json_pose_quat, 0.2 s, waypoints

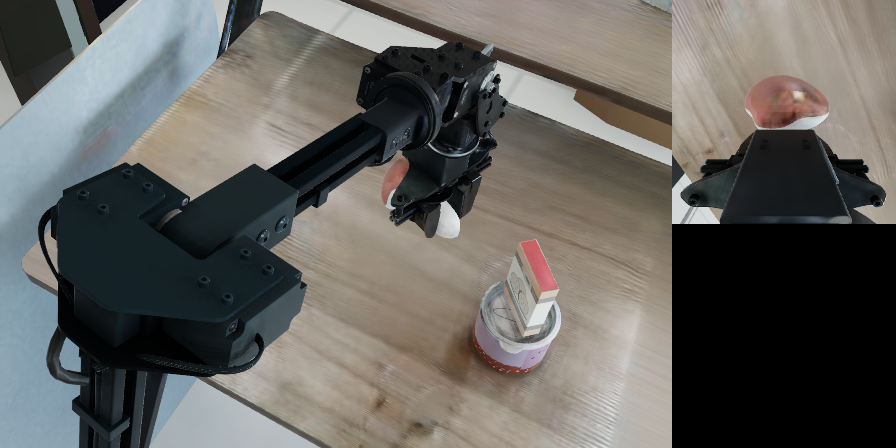R 375 -58 116, 2 0 -100, 91 -41 2, 24. Camera 2 -165 625, 51 28 -81, 48 -88 0
{"arm": {"position": [0.375, -0.058, 0.116], "rotation": [0.008, 0.839, 0.543, 0.009], "gripper": 0.024}}

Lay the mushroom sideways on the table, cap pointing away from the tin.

{"arm": {"position": [0.420, -0.021, 0.091], "rotation": [0.002, 0.758, 0.652, 0.002], "gripper": 0.017}}
